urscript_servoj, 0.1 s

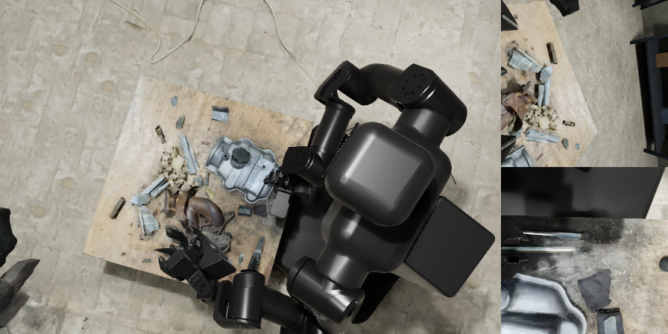R joints -28 -17 95 -114 14 80 41, 165 42 18, -4 17 -99, 97 24 0, 13. L joints 27 14 28 -153 -3 74 -44, 356 341 273, 78 -19 -59, -25 -97 -2, 105. Camera 224 165 1472, 5 -9 -100, -86 -52 0
servoj([-0.4819, -0.2981, 1.6631, -1.9902, 0.2359, 1.4026, 0.7200]) # right
rq_move(224) # right
servoj([0.4627, 0.2527, 0.4878, -2.6674, -0.0498, 1.2897, -0.7723]) # left
rq_move(0) # left

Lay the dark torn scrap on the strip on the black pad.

servoj([-0.4798, -0.2979, 1.6627, -2.0116, 0.2663, 1.4243, 0.7485]) # right
rq_move(204) # right
